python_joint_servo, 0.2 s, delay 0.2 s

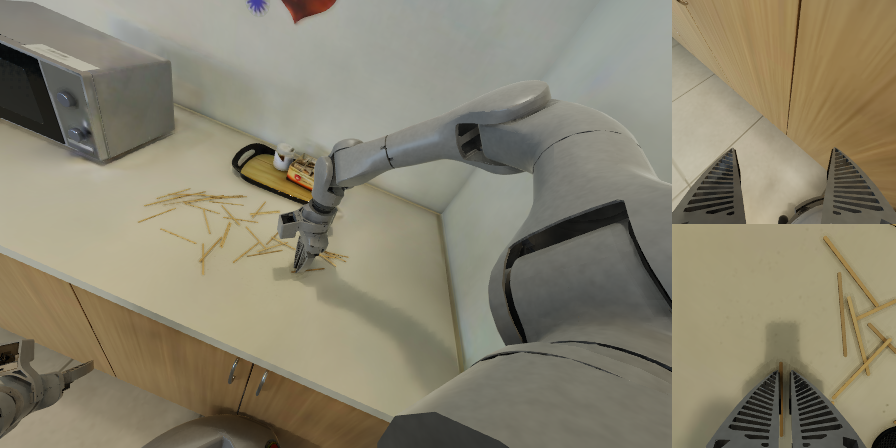R joints 60 -50 -149 -96 42 -28 39, 482 -340 16, 0 0 -100, 99 -11 0, 12. L joints 67 1 0 -102 -1 54 -1, 455 224 -176, 53 -2 -85, -2 -100 1, 119. Base. Head -33 45. Camera 60 -10 641, 57 -54 -62, -45 -84 32
right.servo_j([1.045, -0.875, -2.593, -1.680, 0.739, -0.495, 0.672])
right.gripper.move(0.012)
left.servo_j([1.166, 0.018, 0.006, -1.788, -0.013, 0.937, -0.020])
left.gripper.move(0.119)
base.move(0.000, 0.000, 0.000)
head.move(-0.583, 0.788)

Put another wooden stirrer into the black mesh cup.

right.servo_j([1.057, -0.883, -2.598, -1.698, 0.739, -0.503, 0.672])
right.gripper.move(0.014)
